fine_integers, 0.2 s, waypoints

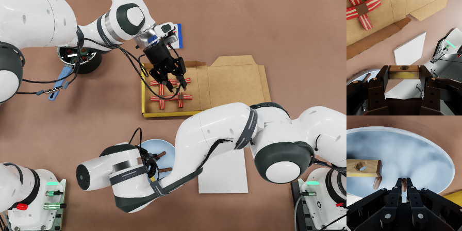R 112 100 20, 32 -48 -82, 83 56 0, 12. L 335 11 176, -58 -49 -65, -3 -79 62, 52. Camera -108 16 1032, 36 1 -93, 0 -100 -1
11199,9967,2015,12052,22725,-3866,1175,33529,1085,17638,23877,-3002,-7497,5180

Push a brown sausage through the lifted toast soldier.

11199,9967,5015,12066,22778,-3789,35,33658,995,17735,23900,-3018,-7459,1170
